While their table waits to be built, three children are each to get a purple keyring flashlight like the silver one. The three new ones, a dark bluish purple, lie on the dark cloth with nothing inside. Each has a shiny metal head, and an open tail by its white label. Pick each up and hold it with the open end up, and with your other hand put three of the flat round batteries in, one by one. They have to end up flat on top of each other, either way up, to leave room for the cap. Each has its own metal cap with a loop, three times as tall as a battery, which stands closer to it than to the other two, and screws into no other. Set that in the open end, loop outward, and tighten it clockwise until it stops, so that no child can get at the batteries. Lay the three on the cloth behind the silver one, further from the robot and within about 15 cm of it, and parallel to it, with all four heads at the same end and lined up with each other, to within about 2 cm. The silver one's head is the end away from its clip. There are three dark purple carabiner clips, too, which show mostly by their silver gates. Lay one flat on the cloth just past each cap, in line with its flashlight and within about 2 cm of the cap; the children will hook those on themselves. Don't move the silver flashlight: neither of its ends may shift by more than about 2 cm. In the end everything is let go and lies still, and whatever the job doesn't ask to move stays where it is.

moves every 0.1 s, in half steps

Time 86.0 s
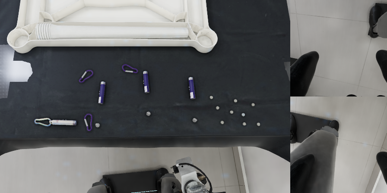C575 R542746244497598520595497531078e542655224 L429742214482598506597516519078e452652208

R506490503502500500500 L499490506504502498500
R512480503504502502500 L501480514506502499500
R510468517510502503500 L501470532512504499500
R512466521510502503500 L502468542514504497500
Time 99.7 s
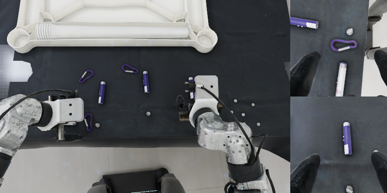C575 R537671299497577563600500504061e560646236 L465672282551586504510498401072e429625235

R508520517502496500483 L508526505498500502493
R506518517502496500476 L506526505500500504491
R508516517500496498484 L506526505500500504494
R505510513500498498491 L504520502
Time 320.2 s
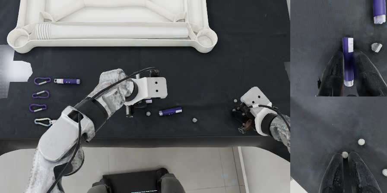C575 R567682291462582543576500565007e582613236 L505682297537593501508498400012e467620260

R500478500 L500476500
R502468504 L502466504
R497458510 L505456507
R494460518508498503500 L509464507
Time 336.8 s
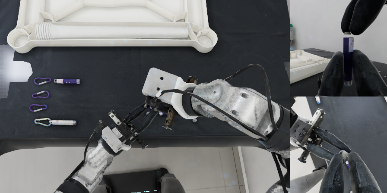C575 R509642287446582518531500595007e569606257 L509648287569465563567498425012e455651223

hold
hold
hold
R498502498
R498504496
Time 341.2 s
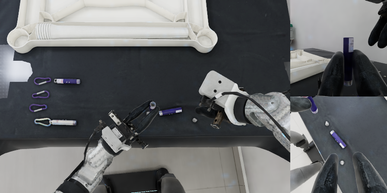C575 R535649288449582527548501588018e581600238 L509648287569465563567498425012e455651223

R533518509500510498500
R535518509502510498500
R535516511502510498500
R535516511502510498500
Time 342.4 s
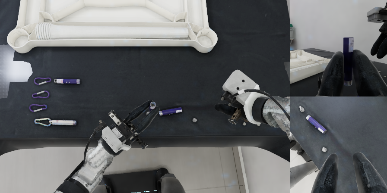C575 R550658292454582534561501579019e582601236 L509648287570465563567498425012e455651223

R529520507502508498500
R529520507500508498500
R529520507500508498500
R532524505500508498500
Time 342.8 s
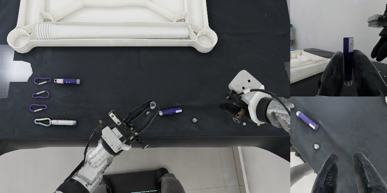C575 R554662293456582537565501576019e582602236 L509648287570465563567498425012e455651223

R532524505500508498500
R532524505500508498500
R532522505500508498500
R532522505500508498500
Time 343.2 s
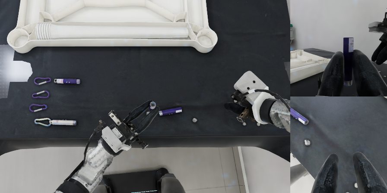C575 R558666295457582539568501573019e582604236 L509648287570465563567498425012e455651223

R532522505500508498500
R532522505500508498500
R532524503500508498500
R530524503500508498500
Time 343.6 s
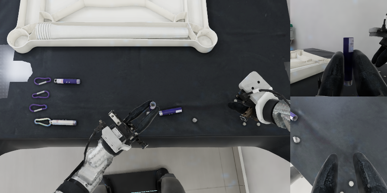C575 R562670296459581541571501570019e582607237 L509648287570465563567498425012e455651223

R530522503500508498500
R528520503500506498500
R526518502498506498500
R524516500498506498500
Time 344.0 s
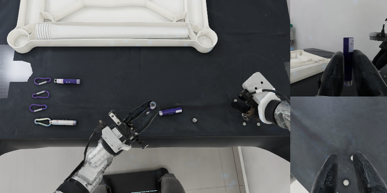C575 R565673297460581542574501568019e582610238 L509648287570465563567498425012e455651223

R524516500498506498500
R522512502
R520512500
R514512499500502496500
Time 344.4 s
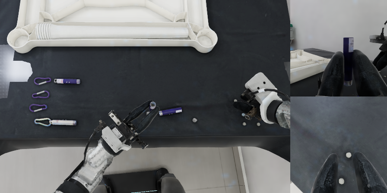C575 R567675297461582542575502566019e581612238 L509648287570465563567498425012e455651223

R510510501
R506512501
R508512501
R508508503
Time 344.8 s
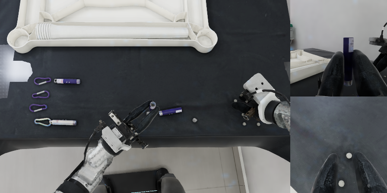C575 R567677298461582542575502566019e581613239 L509648287570465563567498425012e455651223

R508508501
R508506501
R508506501
R508506501
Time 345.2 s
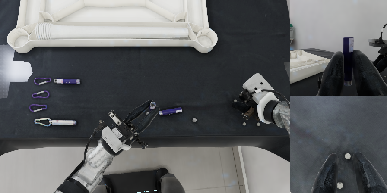C575 R567678298461582543575501566019e580614239 L509648287570465563567498425012e455651223

R508506501500502498500
R506504501
R506504501
R506504501
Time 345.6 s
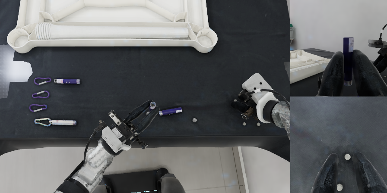C575 R567679299461582543576502565019e580615240 L509648287570465563567498425012e455651223

R506506501
R506506501
R506504501
R508504501
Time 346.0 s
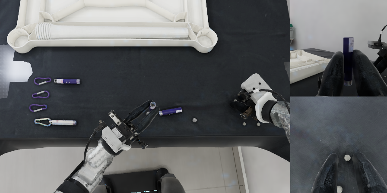C575 R567680299462582543576501565019e580616240 L509648287570465563567498425012e455651223

R508504501
R506504499
R506502499
R506500499
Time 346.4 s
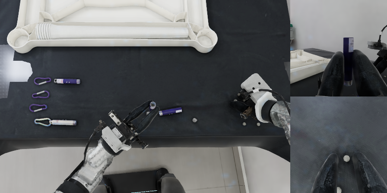C575 R568681299462582543576501565019e579617240 L509648287570465563567498425012e455651223

R506500499
R506498499
R504498498
hold
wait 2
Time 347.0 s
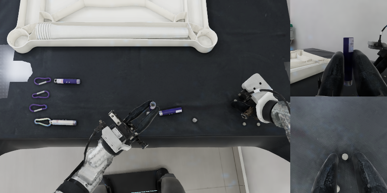C575 R568681299462582543576501565019e579616240 L509648287570465563567498425012e455651223

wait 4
R500506498
R500510498
R500512498
R500512498
R500510498
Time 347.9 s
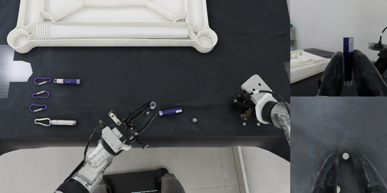C575 R568682299462582543576501565019e579617240 L509648287570465563567498425012e455651223

R500506500
R498504500
R498504498
R498504500500502500488
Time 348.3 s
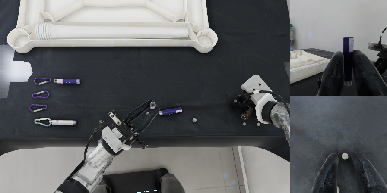C575 R568682299462582543576500565019e579617240 L509648287570465563567498425012e455651223

R498504498500502500488
R498504498498502502493
R500504498
R502504496
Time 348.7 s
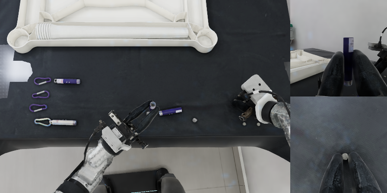C575 R568682299462582544576500565007e579617240 L509648287570465563567498425012e455651223

R498504498
R498504498
R498504498
R498496498
R498490498
R500480498
R502468500
R500458504
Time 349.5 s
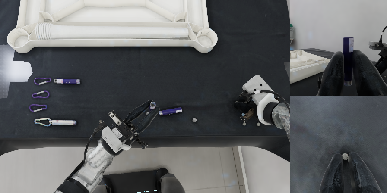C575 R569680297464584541576501564007e580615240 L509648287570465563567498425012e455651223

R499464508
R497474512506498501500
R497482512506498501500
R501482512506500501500
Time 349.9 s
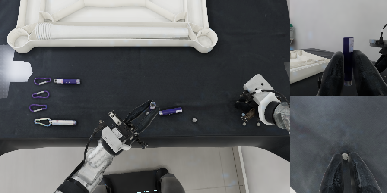C575 R569679297463584541576502565007e581614239 L509648287570465563567498425012e455651223

R501482512506500501500
R501484514506500501500
R499486512506500501500
R501492508
